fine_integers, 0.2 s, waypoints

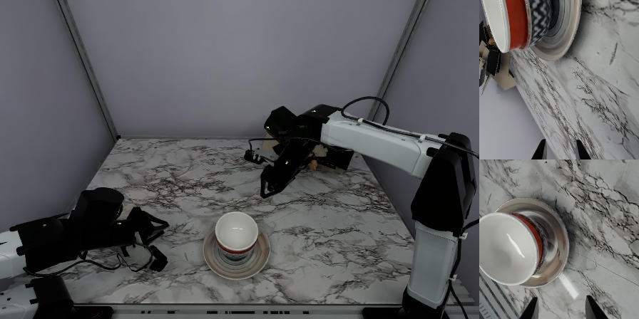R 273 -79 165, -3 39 -92, 77 -58 -27, 38. L 186 201 115, 52 -59 -62, -32 54 -78, 24. Camera -173 5 657, 76 -1 -65, 0 -100 1
27337,-7911,16483,-24942,-11884,-2028,3848,18632,20118,11493,-7567,24335,-11315,2394

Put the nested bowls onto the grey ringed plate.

27337,-7911,16083,-25092,-11894,-1921,3976,18630,20120,11487,-7561,24407,-11351,2358
